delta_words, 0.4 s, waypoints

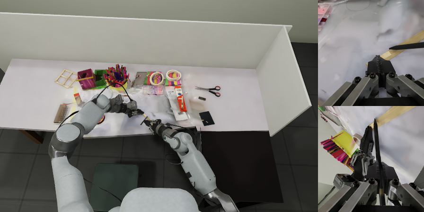R -52 1162 539, -65 49 58, -20 62 -76, 8. L -69 1221 621, 69 70 17, 23 1 -97, 0. Camera 1233, 2 88 48, 100 -2 0

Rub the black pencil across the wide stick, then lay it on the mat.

R left 12 up 2 near 7 ccw 1 tipleft 1 close 8 L left 1 down 6 near 4 tipnear 1
